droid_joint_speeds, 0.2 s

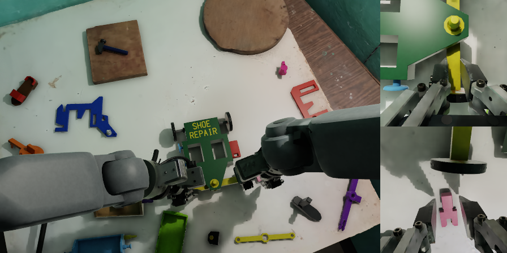R joints 53 83 -113 104 63 -30 -27, 373 -30 20, 1 -2 -100, 90 44 0, 31. L joints 124 40 -52 -121 -69 9 7, 334 129 33, 13 -49 -86, -97 -26 1, 16. Camera 183 140 922, 33 2 -94, 6 -100 0

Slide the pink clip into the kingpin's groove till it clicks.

[-0.10, -0.04, 0.03, -0.02, -0.07, -0.04, 0.01, 0.67, 0.00, 0.00, 0.00, 0.00, 0.00, 0.00, 0.00, 1.00]
